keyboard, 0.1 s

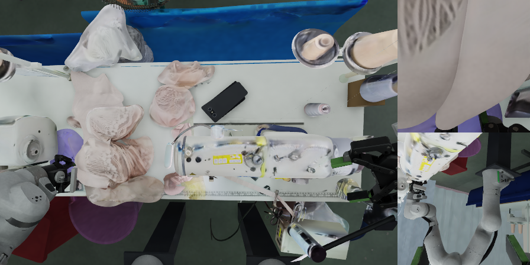R 262 493 -129, -77 52 -35, 52 22 -82, 88. L -553 883 -195, 14 99 0, -1 0 -100, 28. Camera 909, -6 100 -6, 100 6 0

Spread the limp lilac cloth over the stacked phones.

L> d1 f3 x1
